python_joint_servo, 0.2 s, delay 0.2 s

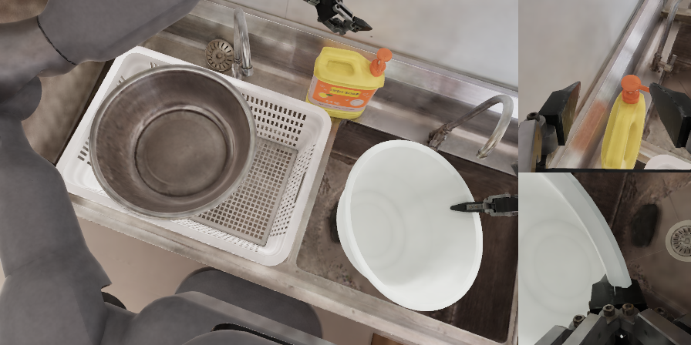R joints 85 43 -152 88 102 -41 -64, 404 -301 372, -13 60 -79, 37 -71 -60, 4. L joints -37 -48 51 -86 -69 41 32, 624 11 560, 41 -71 -58, -90 -43 -12, 60. Camera 134 51 1078, 28 6 -96, 34 -94 3
right.servo_j([1.483, 0.751, -2.657, 1.527, 1.782, -0.712, -1.118])
right.gripper.move(0.004)
left.servo_j([-0.646, -0.831, 0.887, -1.503, -1.202, 0.722, 0.550])
left.gripper.move(0.060)

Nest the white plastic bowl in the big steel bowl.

right.servo_j([1.711, 0.781, -2.807, 1.762, 2.023, -0.691, -0.930])
right.gripper.move(0.000)
left.servo_j([-0.814, -0.926, 1.090, -1.373, -1.191, 0.726, 0.704])
